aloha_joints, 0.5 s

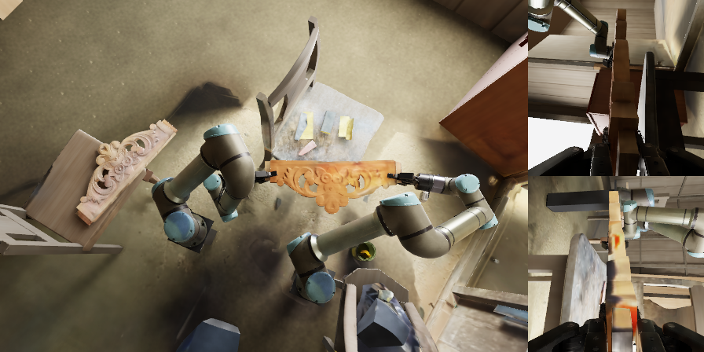R joints 46 -36 62 -37 -55 -82, 558 -444 107, -18 97 -14, -1 14 99, 23. L joints 49 -45 151 -115 106 85, 386 40 34, 53 -84 14, 2 -15 -99, 24. Camera 43 -49 1529, 21 9 -97, 38 -92 0
[0.850, -0.778, 2.627, -2.003, 1.849, 1.476, 0.27, 0.796, -0.620, 1.075, -0.648, -0.960, -1.435, 0.27]

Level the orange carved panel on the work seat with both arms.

[0.838, -0.813, 2.629, -1.915, 1.824, 1.513, 0.00, 0.808, -0.522, 1.003, -0.615, -0.960, -1.471, 0.00]
